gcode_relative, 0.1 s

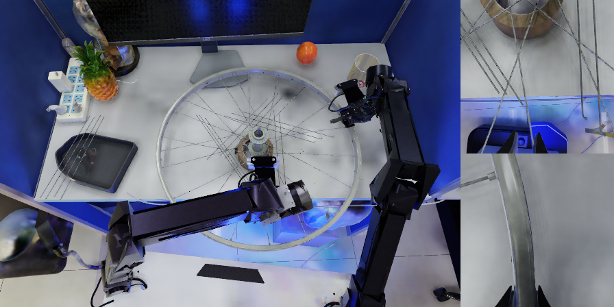R 530 -303 53, 25 13 -96, 45 -89 -1, 13. L 245 -53 124, 46 2 -89, 9 -100 2, 11. Camera 12 -14 886, 40 7 -91, 11 -99 -2

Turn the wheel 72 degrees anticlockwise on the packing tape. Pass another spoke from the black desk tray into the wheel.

T1 G91 G1 X0.0 Y0.0 Z0.0 A0.0 B0.0 C0.0 S0.0
T2 G91 G1 X-0.6 Y6.9 Z1.0 A0.1 B-0.1 C-0.1 S10.5
